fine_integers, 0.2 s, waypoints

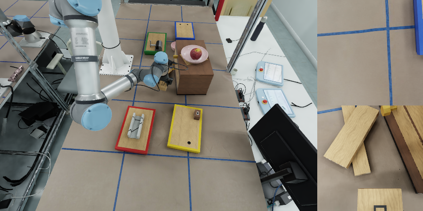R 418 -322 125, 7 25 -96, 97 -24 1, 61. L 458 829 232, -5 10 -99, -7 -99 -10, 88. Camera 415 -1131 1006, -2 57 -82, 100 5 1
41779,-32243,12480,-23326,-18324,-3200,6074,45781,82928,23167,-30383,1075,786,8762

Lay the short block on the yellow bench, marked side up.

41752,-33160,12897,-23306,-18332,-3250,2004,45784,82925,23170,-30383,1075,784,8762
